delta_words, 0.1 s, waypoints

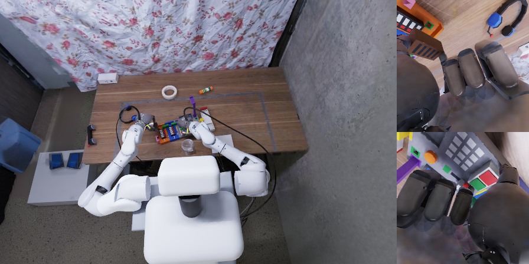R -120 1258 681, -1 100 4, 29 4 -96, 58, tips -52 -122 239, -52 -190 243, -20 -140 138, -1 -142 133, 16 -149 128. L -294 1176 665, 1 100 0, -36 1 93, 48, tips -89 134 214, -90 197 219, -43 152 124, -25 150 119, -8 162 112. Camera 1305, -1 88 47, 100 1 0

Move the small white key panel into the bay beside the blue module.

R right 5 up 25 near 1 tipaway 0 open 3r500500500 L right 3 up 1 tipaway 0 close 48l500500500
